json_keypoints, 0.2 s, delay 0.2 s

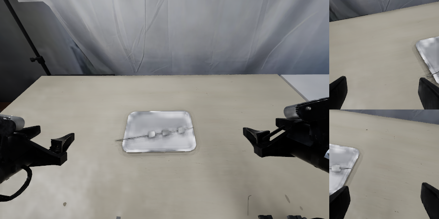R 206 -248 177, 84 18 -51, 25 -97 7, 86. L 202 276 161, 88 -8 -47, -16 -98 -14, 81. Camera -15 -4 459, 71 0 -70, -1 -100 -1
{"right": {"points": [105.2, -269.7, 238.0, 193.1, -196.7, 173.6, 219.4, -298.9, 180.5]}, "left": {"points": [96.7, 286.0, 217.2, 194.1, 226.6, 154.4, 210.7, 325.3, 168.2]}}

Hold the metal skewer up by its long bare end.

{"right": {"points": [206.0, -200.0, 250.1, 242.7, -123.1, 155.3, 295.7, -190.8, 159.9]}, "left": {"points": [155.2, 260.1, 220.9, 208.5, 204.9, 119.7, 251.5, 273.2, 139.1]}}
